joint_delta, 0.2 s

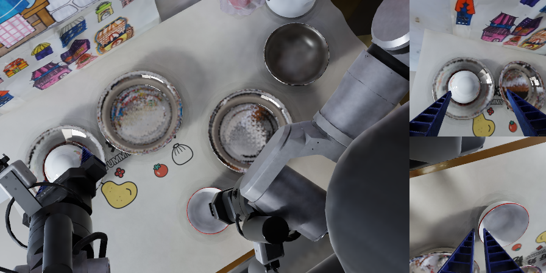R joints -54 -17 105 -93 -25 59 -140, 160 26 34, 6 18 -98, 25 95 19, 16. L joints 4 36 -23 -102 14 34 47, 365 232 106, 66 -17 -73, 6 -96 28, 93. Camera 158 84 1016, 13 -9 -99, -56 -83 0

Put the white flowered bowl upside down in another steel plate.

R498501498502491497496484 L500500500500500500500499
